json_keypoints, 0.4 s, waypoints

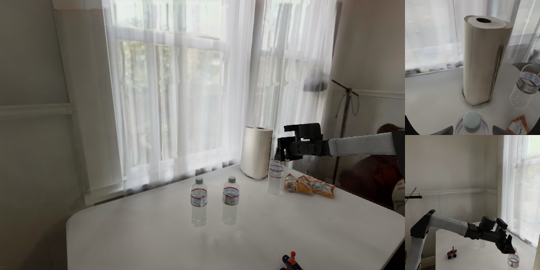R 547 -166 199, 90 -28 -34, -29 -96 1, 56. Camera 65 620 551, 79 -55 -28, -57 -82 1
{"arm": {"points": [438.8, -133.1, 240.2, 557.7, -129.7, 198.8, 535.5, -202.8, 199.5]}}

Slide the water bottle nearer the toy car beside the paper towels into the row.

{"arm": {"points": [460.8, -139.2, 230.4, 580.2, -135.7, 190.8, 558.2, -208.7, 191.1]}}
